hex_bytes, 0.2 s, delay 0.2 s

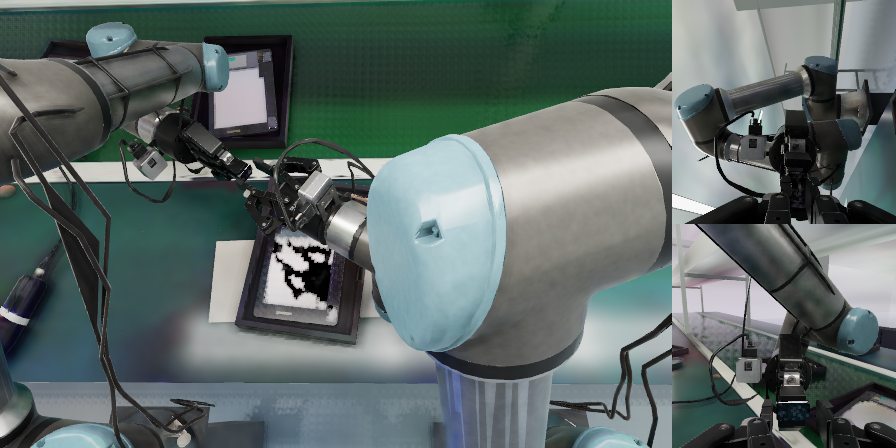R -153 580 340, -80 18 57, 57 -1 82, 39. L -174 585 353, 81 -17 -57, 14 98 -10, 15. Camera 779, -3 91 40, 100 4 0

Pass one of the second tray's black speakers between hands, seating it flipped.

800800800800800800FFF800800800800800800FFF
